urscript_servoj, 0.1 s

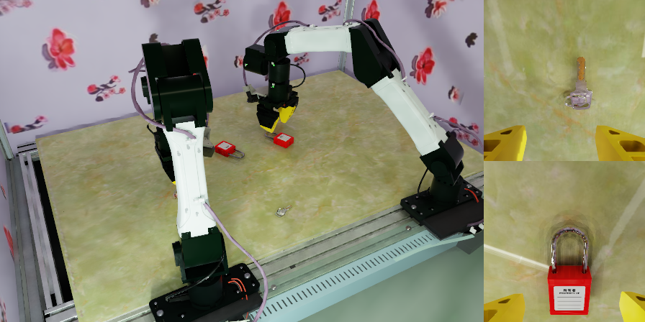R joints 27 138 124 -76 0 0, 421 -101 56, -1 0 -100, 43 -90 0, 65. L joints -12 108 75 -58 0 84, 332 240 54, -1 0 -100, -100 8 1, 47. Camera -492 481 693, 72 -37 -58, -46 -89 0
servoj([0.4791, 2.4166, 2.1675, -1.3306, 0.0016, 0.0070]) # right
rq_move(79) # right
servoj([-0.2111, 1.8789, 1.3100, -1.0040, 0.0006, 1.4575]) # left
rq_move(127) # left

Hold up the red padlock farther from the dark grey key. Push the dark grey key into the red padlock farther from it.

servoj([0.4817, 2.3727, 2.0494, -1.2544, 0.0025, 0.0288]) # right
rq_move(81) # right
servoj([-0.2208, 1.8610, 1.2455, -0.9534, 0.0012, 1.4009]) # left
